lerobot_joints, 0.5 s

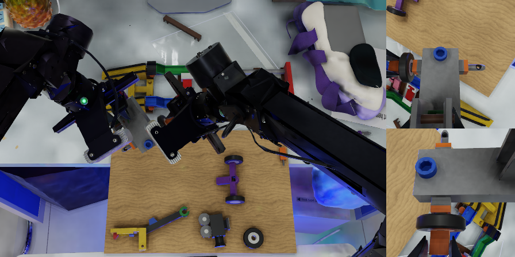R joints 40 97 78 -37 -19 -89, 301 18 138, 17 56 -81, 67 54 51, 16. L joints -24 96 92 -75 24 135, 290 108 178, -3 -46 -89, -34 84 -42, 22. Camera -5 -2 855, 37 -2 -93, -4 -100 1
{"right_j1.pos": 40.0, "right_j2.pos": 97.3, "right_j3.pos": 77.9, "right_j4.pos": -37.3, "right_j5.pos": -18.8, "right_j6.pos": -89.0, "right_grip.pos": 18, "left_j1.pos": -24.2, "left_j2.pos": 96.0, "left_j3.pos": 92.3, "left_j4.pos": -75.0, "left_j5.pos": 23.9, "left_j6.pos": 135.1, "left_grip.pos": 25}

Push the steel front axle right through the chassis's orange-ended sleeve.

{"right_j1.pos": 40.7, "right_j2.pos": 97.8, "right_j3.pos": 77.9, "right_j4.pos": -36.6, "right_j5.pos": -18.3, "right_j6.pos": -88.1, "right_grip.pos": 18, "left_j1.pos": -24.2, "left_j2.pos": 96.0, "left_j3.pos": 92.2, "left_j4.pos": -75.0, "left_j5.pos": 24.0, "left_j6.pos": 135.1, "left_grip.pos": 0}
